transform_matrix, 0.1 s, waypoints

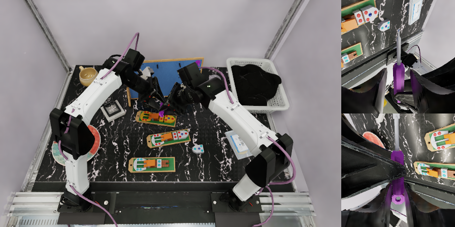R 296 -9 254, 32 56 -76, -26 -72 -64, 17. L 333 -1 239, 0 -71 -71, 17 -70 70, 35. Camera -124 -21 889, 54 -2 -84, 0 -100 2
right matrix: 0.913 -0.257 0.317 0.296 -0.399 -0.722 0.565 -0.009 0.084 -0.642 -0.762 0.254; gripper: 0.017
left matrix: 0.985 0.170 -0.004 0.333 0.117 -0.698 -0.706 -0.001 -0.123 0.695 -0.708 0.239; gripper: 0.035

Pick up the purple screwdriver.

right matrix: 0.913 -0.260 0.316 0.296 -0.400 -0.725 0.560 -0.009 0.083 -0.637 -0.766 0.255; gripper: 0.000
left matrix: 0.986 0.166 -0.003 0.333 0.115 -0.697 -0.708 -0.001 -0.120 0.698 -0.706 0.239
